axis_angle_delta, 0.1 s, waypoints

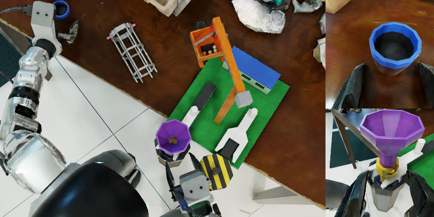R 181 -22 88, 45 85 -28, 88 -47 -1, 48. L 262 439 11, 80 40 -45, 46 -88 4, 65. Camera 82 -61 987, 18 16 -97, 66 -75 0

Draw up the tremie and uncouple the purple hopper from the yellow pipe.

right position: 0.0 0.0 -0.1; rotation: -0.45 0.88 -0.13 0.5; gripper: 4.8
left position: -1.8 -0.9 3.3; rotation: 0.05 -0.99 0.12 0.6; gripper: 6.6
